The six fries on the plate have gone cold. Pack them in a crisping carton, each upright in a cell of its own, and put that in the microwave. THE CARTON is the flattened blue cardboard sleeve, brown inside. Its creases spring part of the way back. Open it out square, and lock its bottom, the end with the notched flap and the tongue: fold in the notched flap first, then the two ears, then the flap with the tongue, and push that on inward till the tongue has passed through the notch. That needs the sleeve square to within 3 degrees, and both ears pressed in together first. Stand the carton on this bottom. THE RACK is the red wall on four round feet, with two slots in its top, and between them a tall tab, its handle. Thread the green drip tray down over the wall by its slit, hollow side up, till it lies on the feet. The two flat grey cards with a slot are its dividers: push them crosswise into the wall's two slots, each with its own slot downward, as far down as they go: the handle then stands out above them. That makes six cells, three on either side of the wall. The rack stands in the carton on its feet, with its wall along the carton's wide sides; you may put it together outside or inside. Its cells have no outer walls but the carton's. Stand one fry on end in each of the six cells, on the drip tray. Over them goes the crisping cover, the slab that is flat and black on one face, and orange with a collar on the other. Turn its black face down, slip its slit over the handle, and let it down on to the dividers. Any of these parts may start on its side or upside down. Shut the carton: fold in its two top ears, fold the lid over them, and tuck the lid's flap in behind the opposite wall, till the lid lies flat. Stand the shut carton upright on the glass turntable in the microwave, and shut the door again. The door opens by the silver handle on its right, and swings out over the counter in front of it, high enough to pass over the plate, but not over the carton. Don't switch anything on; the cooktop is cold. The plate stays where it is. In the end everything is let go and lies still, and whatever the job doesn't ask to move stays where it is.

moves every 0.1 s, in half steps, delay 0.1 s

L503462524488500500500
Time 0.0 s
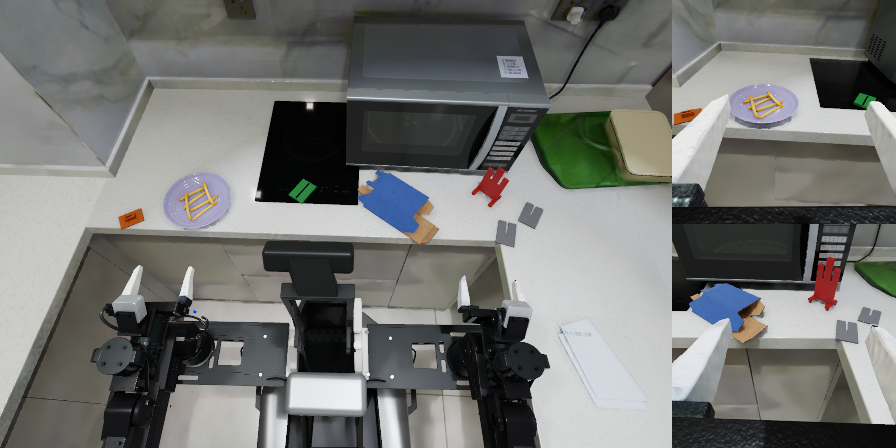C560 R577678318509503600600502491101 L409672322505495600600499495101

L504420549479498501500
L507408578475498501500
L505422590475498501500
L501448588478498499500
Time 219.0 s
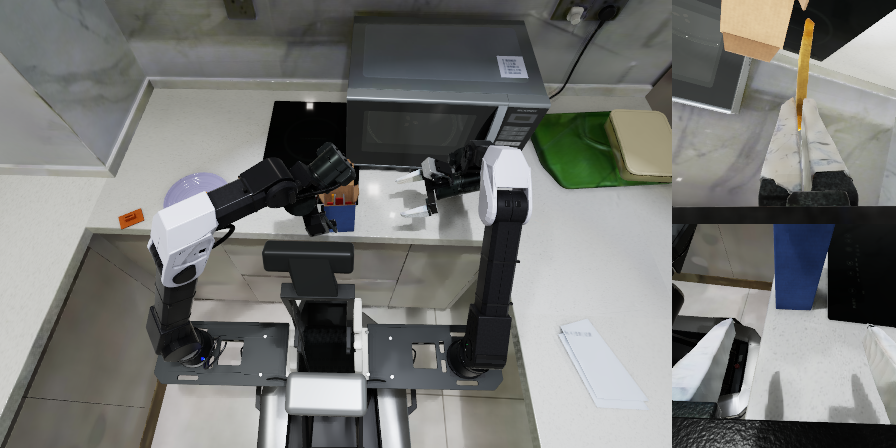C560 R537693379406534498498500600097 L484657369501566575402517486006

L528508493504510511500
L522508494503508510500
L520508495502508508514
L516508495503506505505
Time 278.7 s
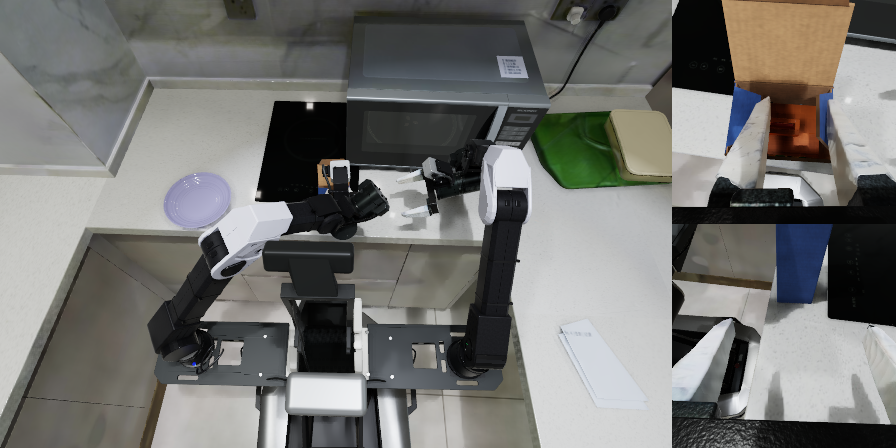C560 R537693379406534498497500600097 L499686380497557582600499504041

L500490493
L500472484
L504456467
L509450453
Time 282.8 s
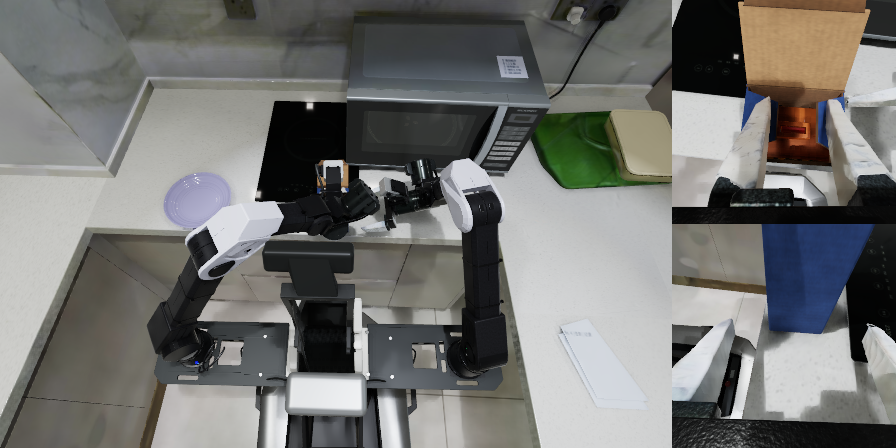C560 R513708378406534499498498600097 L496685379500557582600499501040

L502458464
L504464472
L503478475
L501488474
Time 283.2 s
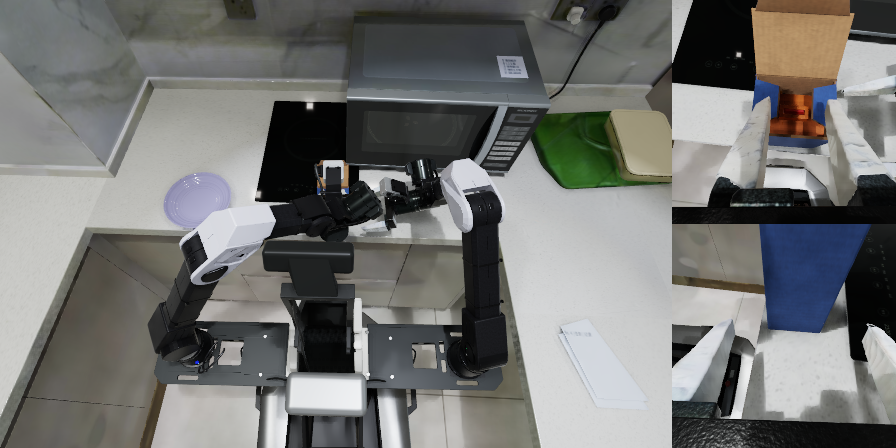C560 R513709378406534499499498600097 L496679373499558581600501501040

L501490471
L500490477
L501490483
L501492486
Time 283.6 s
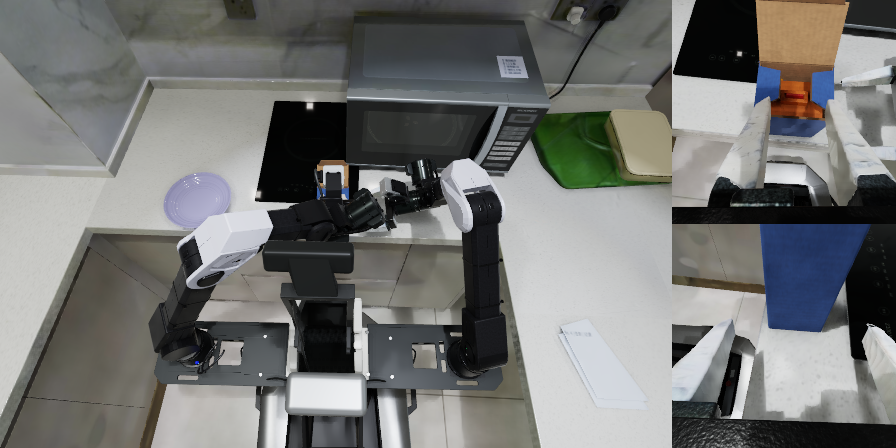C560 R513709378406534499499499600097 L496677369499558581600501501040

L501494486
L499494487
L499494487
L499494491
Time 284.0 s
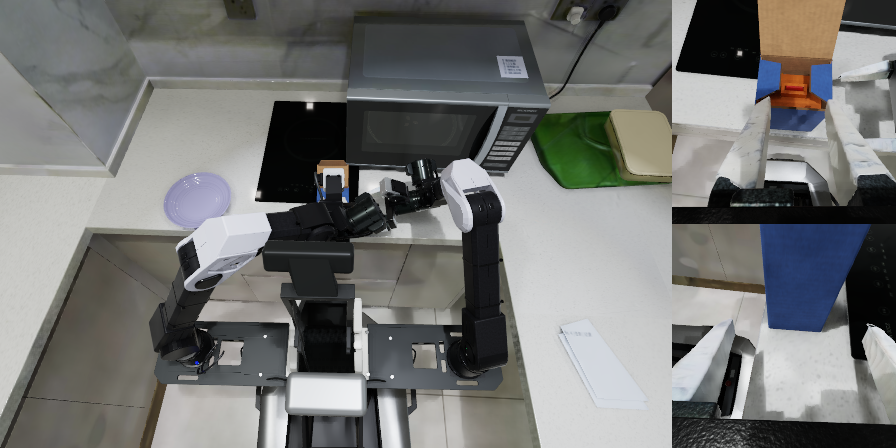C560 R513709378406534499499499600097 L496676366499558581600501501040

L500496496
hold
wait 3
R478512499 L494492506500516500509
R460524499 L489484513500534500509
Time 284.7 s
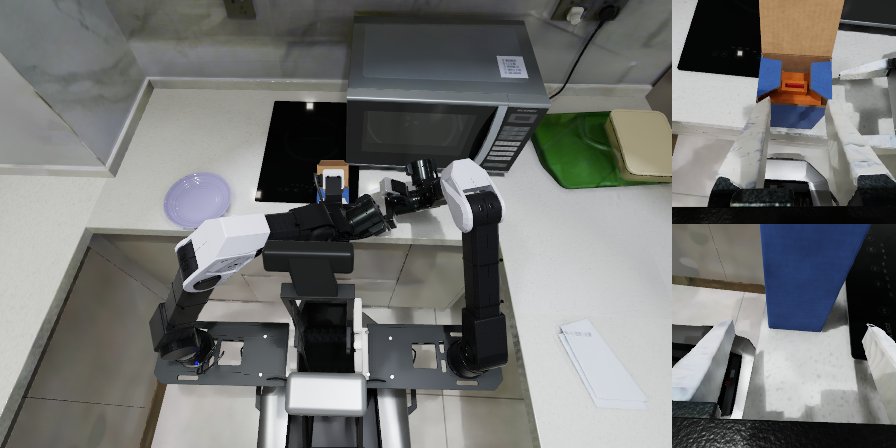C560 R513709378406534500500499600097 L496675365501558581600502498042

R447530492500500500500 L476478519501536497517
R445530491 L471482522501534497513
R451522492 L475492520500536500518
R455514494 L475496520502536499512
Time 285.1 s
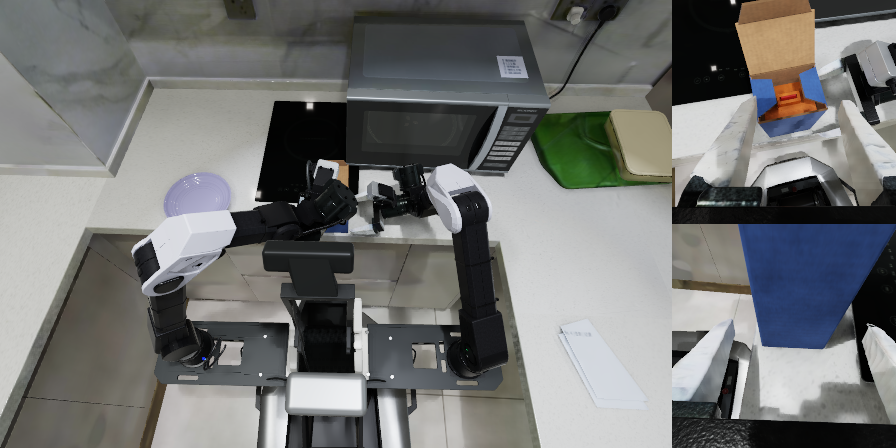C560 R506713378406534502502499600097 L495672367521558578596501473060

R471508494500496500460 L473496521502534499517
R485504495500496500460 L473498521500534500512
R495500499500498500467 L473498521500536500518
R497496502501500502486 L474500523500536500513
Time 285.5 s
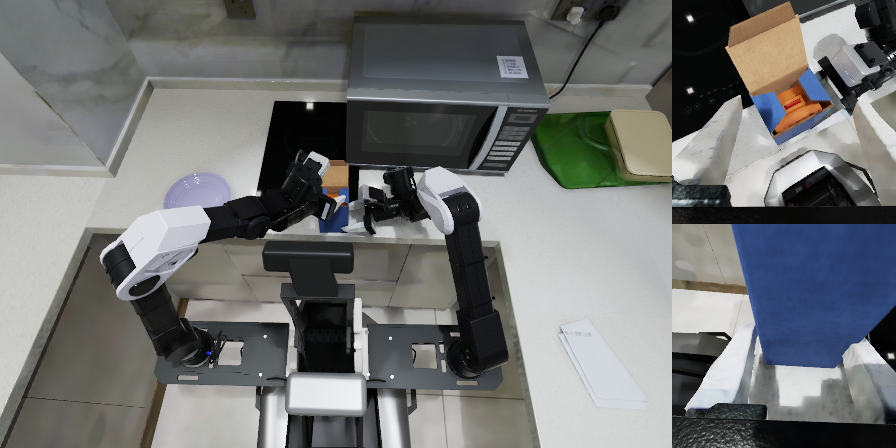C560 R500715377406535500500501600062 L491671370546559567582501443086

R497496502501500502489 L474502523500534500512
R497496502503500501489 L474504523502534499506
R498496501503500501489 L475506524500534500500
R498496501 L473510525500534500500
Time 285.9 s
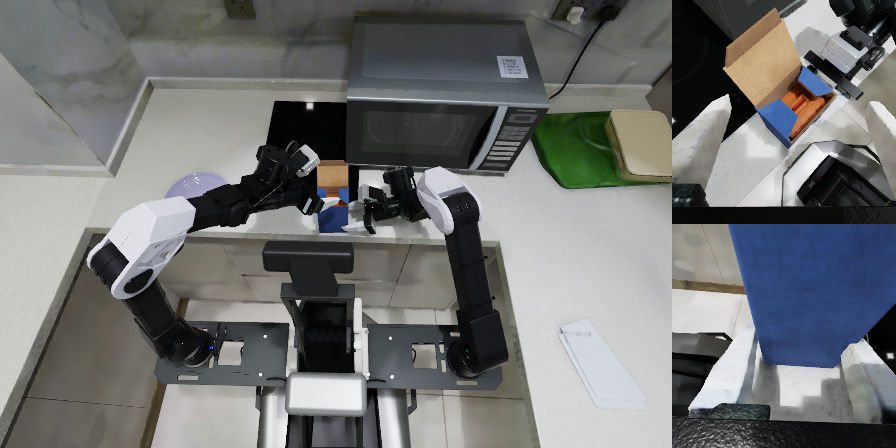C560 R500715377406535500500500600061 L489671372562558553565500424100

L476514526500534500500
L475518524498534501500
L476518526498534501500
L476518526498534501500
